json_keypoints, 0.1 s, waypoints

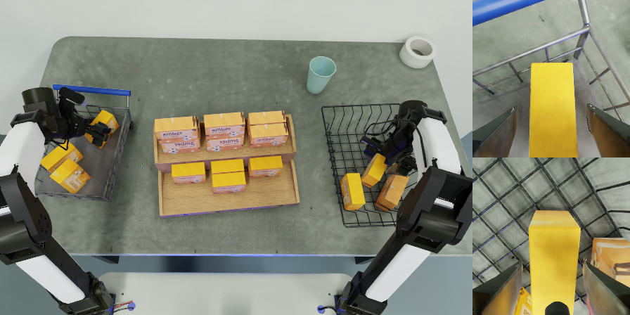R 362 -426 60, 0 -1 -100, -55 -83 0, 50. L 455 364 99, 52 -27 -81, -45 -89 1, 61. Camera -10 1 883, 43 -2 -90, 0 -100 3
{"right": {"points": [361.7, -425.4, 179.9, 381.7, -397.1, 59.8, 342.8, -455.6, 60.0]}, "left": {"points": [392.8, 396.0, 196.5, 436.7, 327.9, 99.3, 473.2, 400.2, 98.8]}}

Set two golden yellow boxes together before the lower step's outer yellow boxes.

{"right": {"points": [361.5, -424.9, 177.8, 373.0, -408.7, 57.8, 350.8, -441.9, 57.9]}, "left": {"points": [394.6, 395.3, 194.8, 447.1, 346.6, 96.5, 464.9, 381.5, 96.6]}}
